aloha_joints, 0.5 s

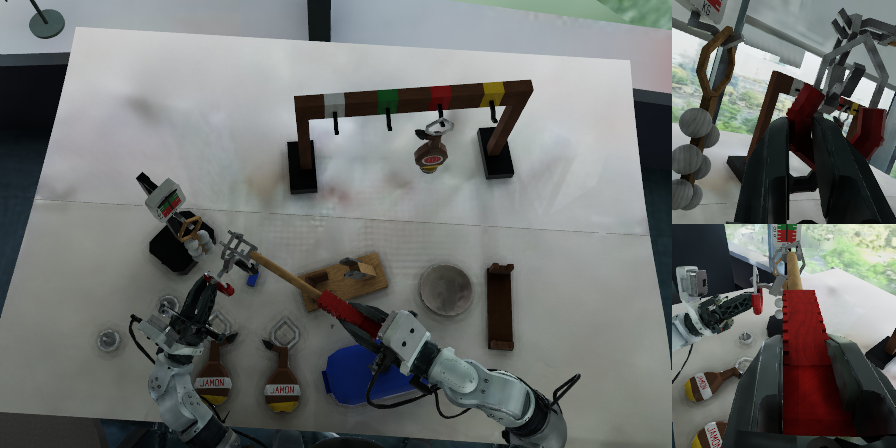R joints -53 -48 2 -38 96 58 -14, 270 11 286, 49 86 -16, 87 -49 2, 22. L joints -23 4 51 -12 -23 29 -60, 331 236 194, 85 -33 41, -46 -84 29, 13. Camera 73 27 1132, 37 1 -93, 6 -100 1
[-0.409, 0.063, 0.893, -0.208, -0.409, 0.500, -1.042, 0.15, -0.926, -0.843, 0.029, -0.668, 1.669, 1.013, -0.248, 0.27]

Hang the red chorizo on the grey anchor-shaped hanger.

[-0.416, 0.038, 0.876, -0.052, -0.359, 0.337, -1.098, 0.00, -0.926, -0.843, 0.029, -0.668, 1.669, 1.013, -0.248, 0.00]
